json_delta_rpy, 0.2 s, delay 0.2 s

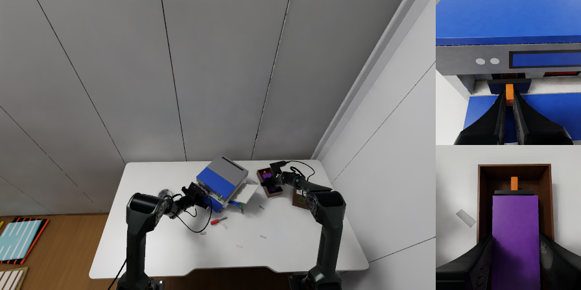R 493 -267 34, 46 12 -88, 24 -97 0, 50. L 421 102 59, 65 -55 -53, -64 -77 1, 8. Camera -84 59 985, 67 -3 -74, -3 -100 2

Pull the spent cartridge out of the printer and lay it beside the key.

{"right": {"grip": 0.40}, "left": {"position": {"x": -7.2, "y": 7.9, "z": 0.1}, "grip": 0.00}}
